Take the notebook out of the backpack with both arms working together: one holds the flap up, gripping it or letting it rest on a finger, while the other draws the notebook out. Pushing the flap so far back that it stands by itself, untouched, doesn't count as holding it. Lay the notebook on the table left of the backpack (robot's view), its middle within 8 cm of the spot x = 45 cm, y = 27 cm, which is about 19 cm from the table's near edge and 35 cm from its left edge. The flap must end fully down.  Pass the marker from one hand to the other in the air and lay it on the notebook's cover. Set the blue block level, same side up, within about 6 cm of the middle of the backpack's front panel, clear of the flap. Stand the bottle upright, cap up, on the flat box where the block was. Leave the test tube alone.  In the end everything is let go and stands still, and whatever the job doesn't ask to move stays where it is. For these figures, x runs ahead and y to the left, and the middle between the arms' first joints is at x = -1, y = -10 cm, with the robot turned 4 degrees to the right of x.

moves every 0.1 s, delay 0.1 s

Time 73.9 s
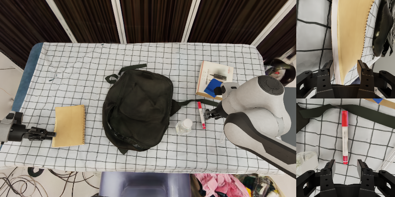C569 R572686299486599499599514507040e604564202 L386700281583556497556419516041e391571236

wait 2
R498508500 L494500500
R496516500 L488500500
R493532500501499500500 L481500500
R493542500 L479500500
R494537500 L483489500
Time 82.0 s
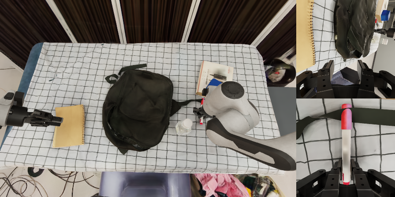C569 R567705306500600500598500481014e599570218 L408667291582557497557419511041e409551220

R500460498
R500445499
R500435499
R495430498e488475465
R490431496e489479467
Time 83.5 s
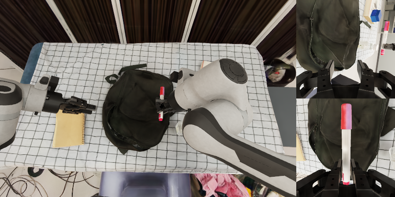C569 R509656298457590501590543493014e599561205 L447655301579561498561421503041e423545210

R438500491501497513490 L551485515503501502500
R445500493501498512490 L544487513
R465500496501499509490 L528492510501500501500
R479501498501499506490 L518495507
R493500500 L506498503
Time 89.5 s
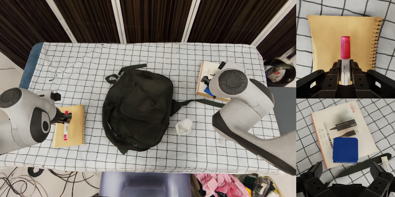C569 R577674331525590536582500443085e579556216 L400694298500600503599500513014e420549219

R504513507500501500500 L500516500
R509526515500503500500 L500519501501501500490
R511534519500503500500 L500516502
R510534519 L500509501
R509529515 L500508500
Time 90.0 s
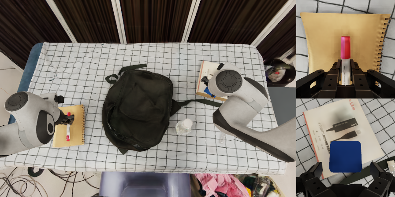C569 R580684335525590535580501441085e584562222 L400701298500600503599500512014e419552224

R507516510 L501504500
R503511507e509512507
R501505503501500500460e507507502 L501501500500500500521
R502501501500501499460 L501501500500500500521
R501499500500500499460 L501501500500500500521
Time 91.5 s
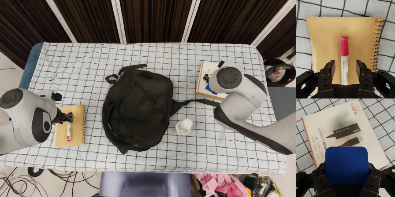C569 R582684341526590536580501440059e587567225 L400692298500600504599499512042e421549218

R446478492499495500490 L493443477499500500538
R430498492499494500490e490498503 L494463480499500500529
R436499494500496499490e493502506 L495477488500501500520
R439500495500496500490 L498494496500501501510
R437502495500495500490 L499500498
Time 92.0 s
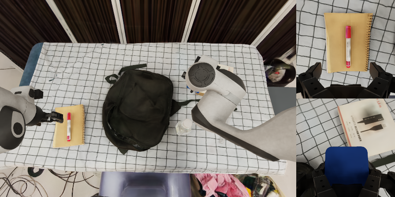C569 R556674338523590537585500447059e580560222 L398670291501600503599499512084e425542195

R435500495500495500490
R435500496500495500490
R436501496500495500490e495515520
R436501497500496500490e497520523
R436501498501496500490
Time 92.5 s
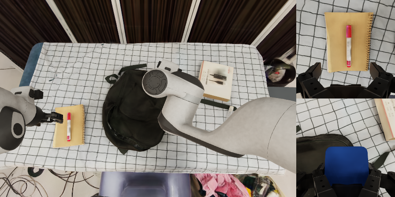C569 R517675334518590539590500457059e571564230 L397670290500600503599500512084e425542195

R435501498501495500490
R452517498501497499490e491528526
R472534500500499499490e502539530
R493537504
R499522505
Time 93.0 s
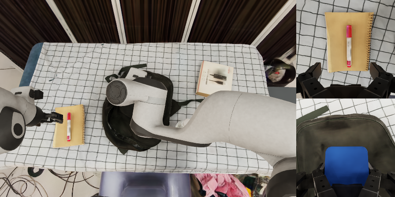C569 R492685332517590540593500463059e567576242 L397670290500600503599500512084e426542195

R499501503e505507503
R497499500e505506503
hold
R502500502
R500499502
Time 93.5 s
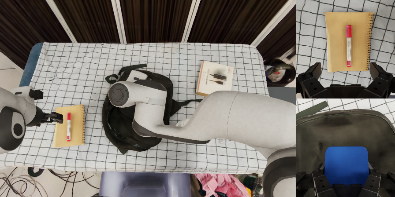C569 R492688332516590540593500463059e569582245 L397670290500600503599500512084e426542195

hold
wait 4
R500505500
R500510500
R500513500e509518507
R499512501e511521508
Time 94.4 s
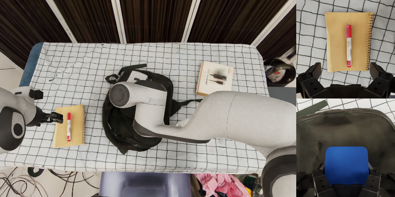C569 R492690332516590541593500463059e570583246 L397670290500600503599500512084e426542195

R500509501
R501506500
hold
Re508511503
R500501500500500500525e511514503
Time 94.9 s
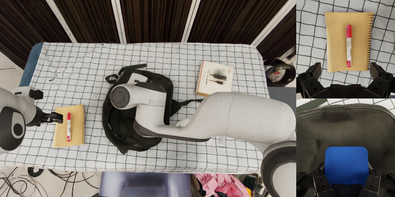C569 R492694333516590541593500463059e572589248 L397670290500600503599500512084e426542195

R501502500500500501525
R501501500500499500525
R499499499500499500519
R499500499500500500511
R501502500
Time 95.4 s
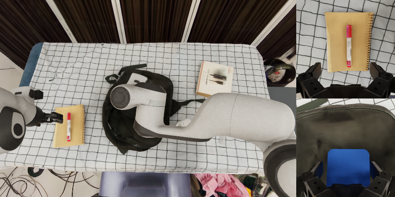C569 R492694333516590541593500463083e575592249 L397670290500600503599500512084e426542195

hold
hold
hold
hold
R500493499
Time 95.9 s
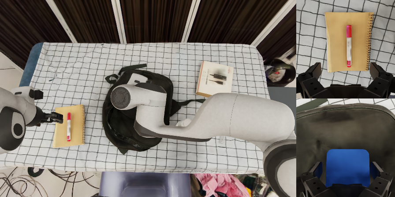C569 R492694333516590541593500463085e575592248 L397670290500600503599500512084e426542195

R499485498
R499466494
R498453490e509483489
R500441486e512478484
R502439483
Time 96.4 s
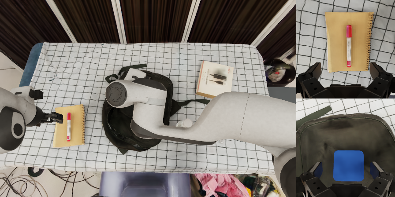C569 R490678330515590542593501463085e578586244 L397670290500600503599500512084e426542195

R518450473497497500500
R531460463496493499500
R547482457496491501500
R551494456496490502500
R551500454496489501500
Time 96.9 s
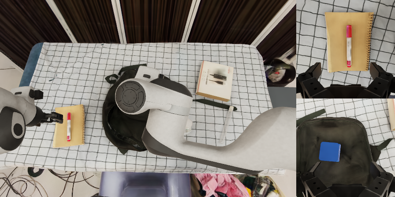C569 R504658315511591539596500472085e595575227 L397670290500600503599500512084e426542195

R548497455496489501500
R548496456496490501500
R549497456495490501500
R544498460496491501500
R539497464496492501500e525516441
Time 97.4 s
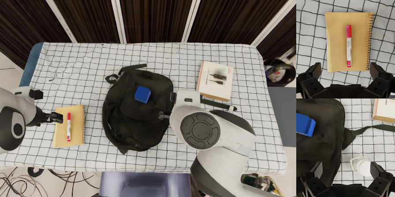C569 R530657292503594534600500491085e619580198 L397670290500600503599500512084e426542195

R525499475497494500500e513509459
R515499485498497500500
R502500494
R498501498
hold
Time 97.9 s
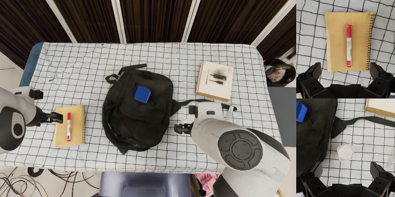C569 R541656283500595531600501498085e626585181 L397670290500600503599500512084e426542195

hold
hold
hold
R500507503500499500485
R501513506500499500485
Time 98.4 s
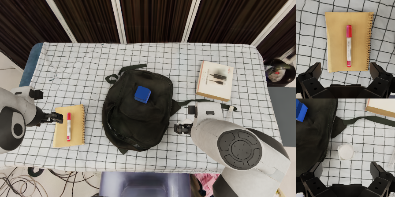C569 R540656283500595531600500498083e626585182 L397670290500600503599500512084e426542195

R501527512500500500488
R500536517
R499535516
R498528513
R500518507
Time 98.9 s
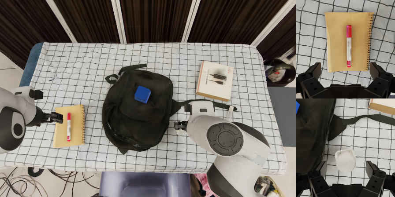C569 R541670289500595530600500498070e625586189 L397670290500600503599500512084e426542195

R500514505
R500506503501500500460
R500502502500500500460
R500500500500500500460
R500500500500500500460
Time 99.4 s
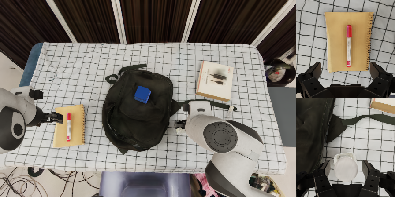C569 R541675290500595531600500498053e625587193 L397670290500600503599500512084e426542195

R500500499500500500460
R500500499500500500460
R500501499500500500463
R500501499500500500463
R500500500500500500463
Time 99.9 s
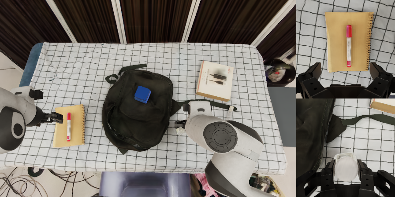C569 R541675290500595531600500499037e625586192 L397670290500600503599500512084e426542195

R500492500
R500484500
R501462500
R502447501
R517450519
R531465536
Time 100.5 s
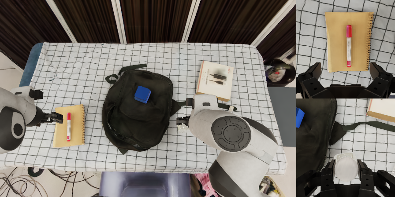C569 R542658292501595531600500498037e624584189 L397670290500600503599500512084e426542195

R541486552
R539496554e497503521
R539502555e495503525
R541500556
R542499555
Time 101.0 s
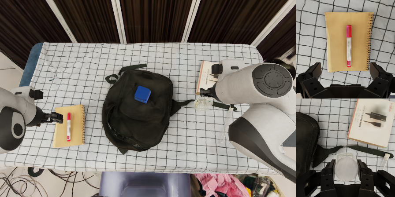C569 R563652317501595531600500498037e623585195 L397670290500600503599500512084e426542195

R541501555
R535506550
R531511544
R516517523
R504520507
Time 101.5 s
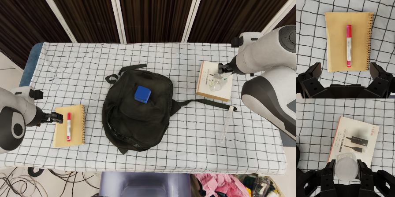C569 R583655342500595531600500498037e621590209 L397670290500600503599500512084e426542195

R497512498
R500503499
R501498501
hold
hold
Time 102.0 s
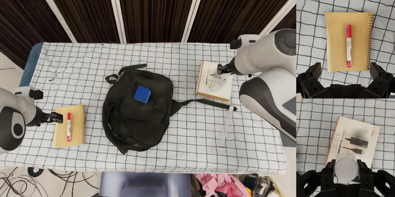C569 R583659342500595531600500498037e621593210 L397670290500600503599500512084e426542195

hold
hold
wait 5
R500505500
R500510500
R500512500
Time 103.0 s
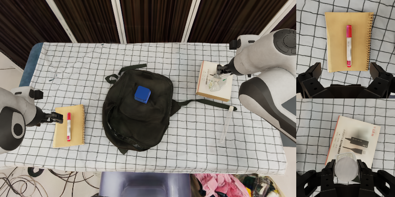C569 R583660342500595530600500499037e621593210 L397670290500600503599500512084e426542195

R500509500
R500505500
R499504500
R499503500
R499502500
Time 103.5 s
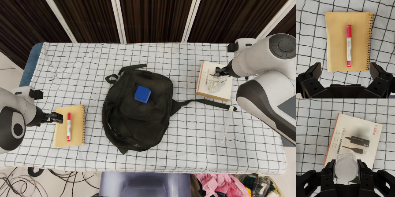C569 R583664342500595530600500499037e622595211 L397670290500600503599500512084e426542195

R500501500501500500540
R500501500501500500540
R500501499500500501540
R500500499500500500539
R500500500500500500531
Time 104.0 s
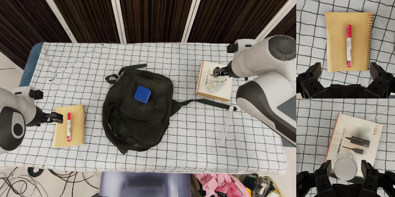C569 R583664342500595531600500499058e622595211 L397670290500600503599500512084e426542195

R500500500500500500523
R500500500500500500515
R500500500500500500507
hold
hold
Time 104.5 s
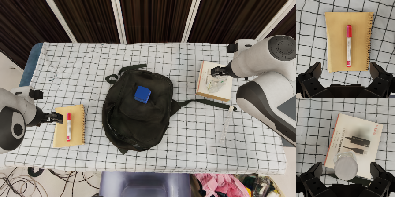C569 R583664342500595531600500499085e622595210 L397670290500600503599500512084e426542195

R500495498
R500489497
R500475491
R501465486
R501460484
R501462485
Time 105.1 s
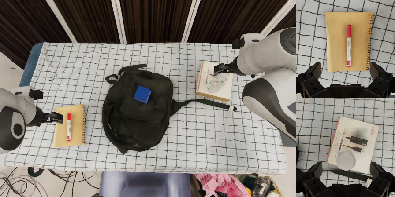C569 R583653339500595531600500498085e622591207 L397670290500600503599500512084e426542195

R499474489
R499485493
R500496497
hold
hold
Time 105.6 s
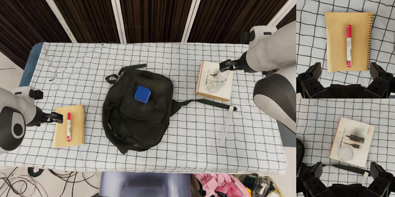C569 R583643336500595531600500499085e622586203 L397670290500600503599500512084e426542195

hold
hold
hold
hold
hold
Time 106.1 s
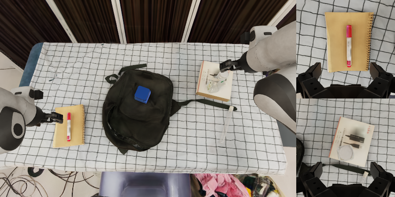C569 R583643336500595531600500499085e622586203 L397670290500600503599500512084e426542195

hold
hold
hold
hold
hold
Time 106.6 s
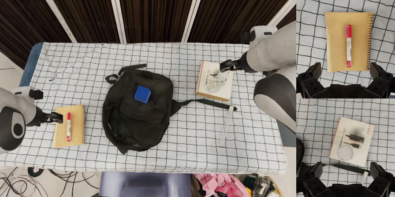C569 R583643335500595531600500499085e622586203 L397670290500600503599500512084e426542195

hold
hold
hold
hold
hold
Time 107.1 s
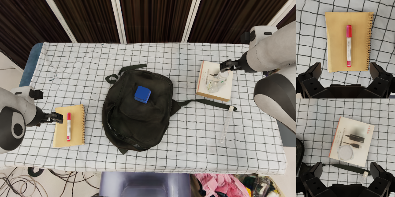C569 R583643335500595531600500499085e622586203 L397670290500600503599500512084e426542195

done
